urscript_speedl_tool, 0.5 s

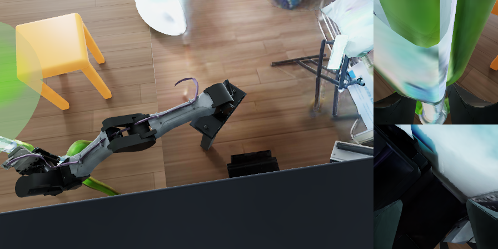R -5 379 -314, 67 53 -51, -61 0 -79, 87. L -537 737 150, -76 16 63, 64 -2 77, 37. Camera 698, 0 94 34, 100 0 0

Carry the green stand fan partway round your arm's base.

speedl(in_tool([0.000, 0.000, 0.000, 0.00, 0.00, 0.00]), a=5) # right
rq_move(0) # right
speedl(in_tool([0.224, 0.035, -0.027, -0.03, 0.10, 0.17]), a=5) # left
rq_move(255) # left
